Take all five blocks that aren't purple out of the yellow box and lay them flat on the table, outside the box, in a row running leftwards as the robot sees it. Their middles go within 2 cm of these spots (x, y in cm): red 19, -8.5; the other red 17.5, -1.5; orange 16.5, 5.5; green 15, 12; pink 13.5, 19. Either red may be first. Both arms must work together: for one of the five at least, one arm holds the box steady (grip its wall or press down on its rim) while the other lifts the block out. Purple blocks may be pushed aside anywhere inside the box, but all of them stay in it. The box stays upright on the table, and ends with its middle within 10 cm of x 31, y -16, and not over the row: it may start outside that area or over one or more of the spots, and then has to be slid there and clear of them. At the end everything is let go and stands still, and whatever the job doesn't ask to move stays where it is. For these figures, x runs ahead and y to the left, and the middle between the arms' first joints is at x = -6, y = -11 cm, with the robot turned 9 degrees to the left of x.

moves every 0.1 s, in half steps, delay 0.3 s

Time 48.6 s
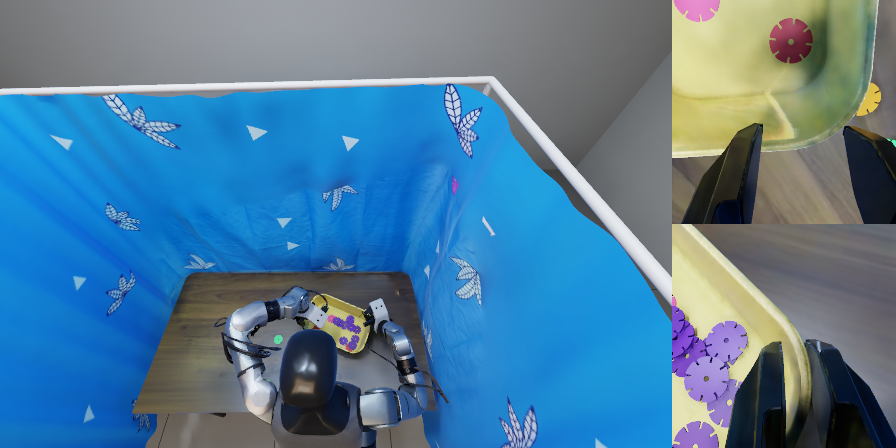C550 R524754355456563564589519542011e552726284 L471745345505600498449500414040e436681320

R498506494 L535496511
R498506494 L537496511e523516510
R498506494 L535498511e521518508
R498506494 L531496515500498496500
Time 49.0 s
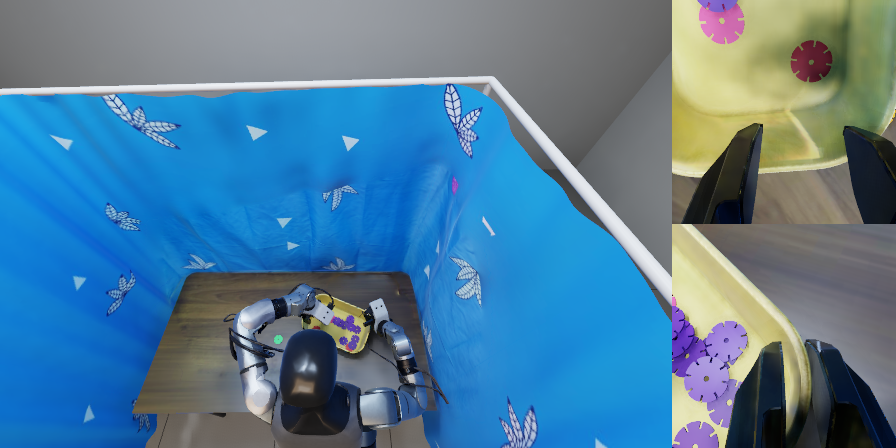C550 R524754355456563564589519542011e552726284 L476745346505600497449500414040e441682322

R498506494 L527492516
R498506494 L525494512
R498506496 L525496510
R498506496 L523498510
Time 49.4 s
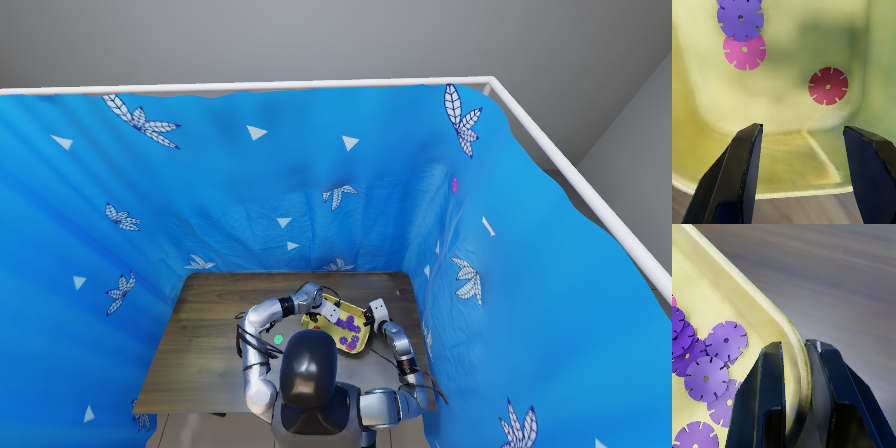C550 R524754355456563564589519542011e552726284 L482746348507600495449499414040e445685323

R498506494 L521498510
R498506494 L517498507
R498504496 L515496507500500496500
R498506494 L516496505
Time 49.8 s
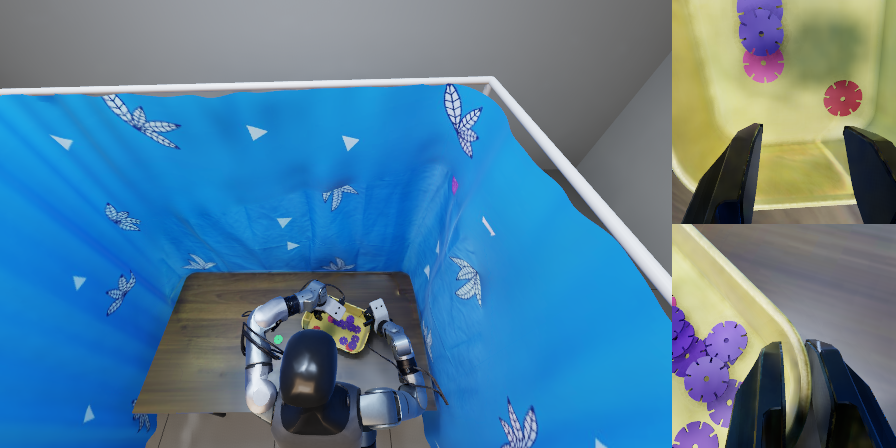C550 R524754355456563564589519542011e552726284 L486745349507600495450499414040e449686324

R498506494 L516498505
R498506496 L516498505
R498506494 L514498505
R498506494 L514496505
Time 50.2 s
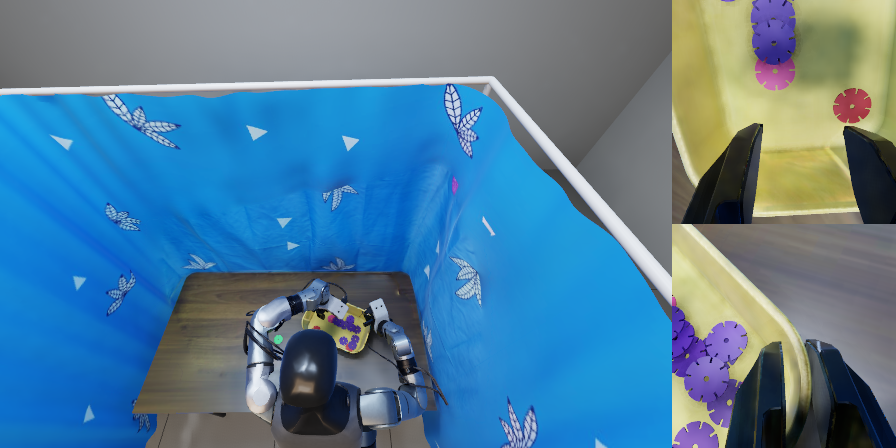C550 R524754355456563564589519542011e552726284 L488745350508600495450500414040e451686324

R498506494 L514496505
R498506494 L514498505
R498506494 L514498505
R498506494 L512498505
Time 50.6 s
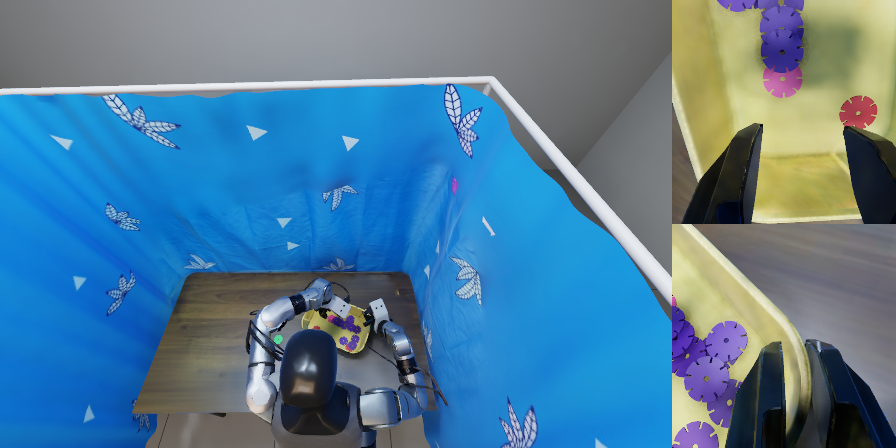C550 R524754355456563564589519542011e552726284 L490745351508600495450500414040e453687324

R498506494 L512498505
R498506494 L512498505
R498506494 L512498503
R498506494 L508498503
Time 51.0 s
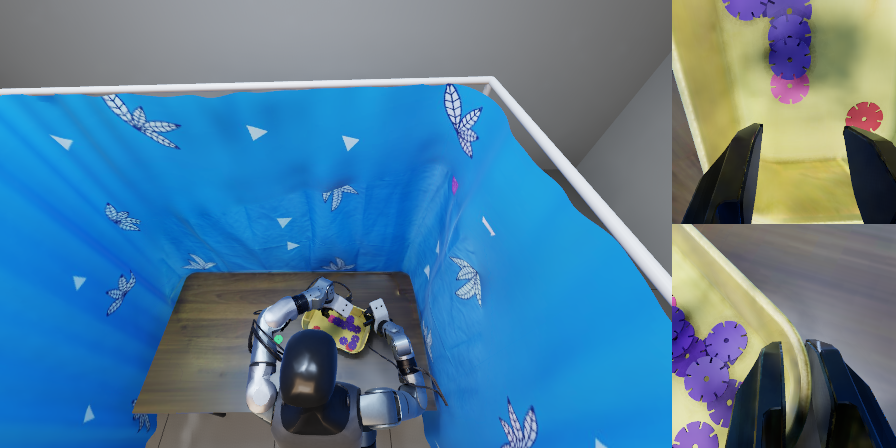C550 R524754355456563564589519542011e552726284 L492745352508600495450500414040e455687324

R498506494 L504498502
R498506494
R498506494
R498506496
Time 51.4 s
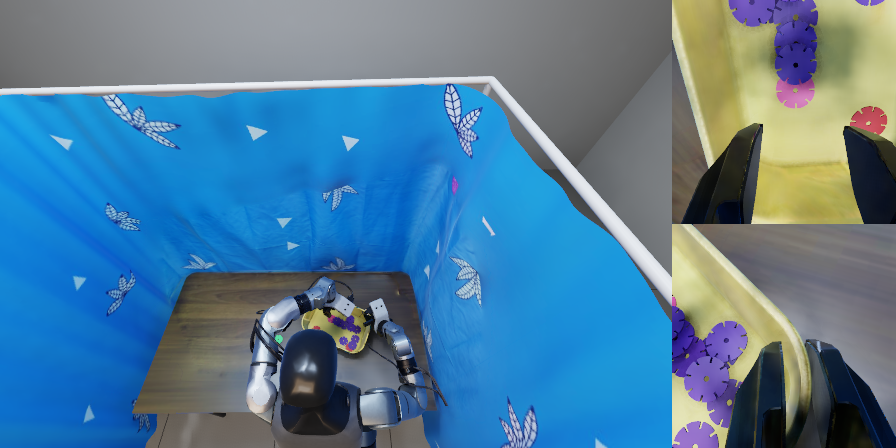C550 R524754355456563564589519542011e552726284 L493745352509600495450500413040e456688324

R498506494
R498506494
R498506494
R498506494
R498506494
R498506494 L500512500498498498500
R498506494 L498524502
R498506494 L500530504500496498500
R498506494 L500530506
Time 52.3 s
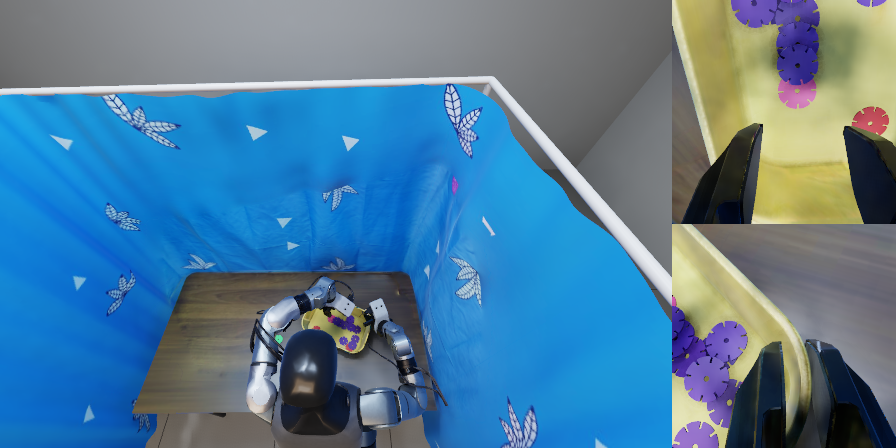C550 R524754355456563564589519542011e552726284 L493745352509599495450500414040e457688324

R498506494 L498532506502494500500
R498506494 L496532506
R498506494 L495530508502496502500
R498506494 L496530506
